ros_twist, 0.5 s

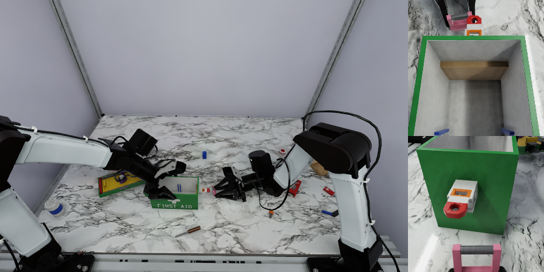R 242 -54 29, -17 95 -26, 99 17 -2, 27. L 226 95 74, -1 -70 -71, -100 2 0, 74. Camera -175 -1 643, 76 0 -65, 1 -100 1

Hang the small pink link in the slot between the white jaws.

right_twist: {linear: {x: -0.009, y: 0.021, z: 0.010}, angular: {x: 0.00, y: 0.00, z: 0.00}}
right_gripper: {position: 0.000}
left_twist: {linear: {x: 0.000, y: 0.000, z: 0.000}, angular: {x: 0.00, y: 0.00, z: 0.00}}
left_gripper: {position: 0.033}
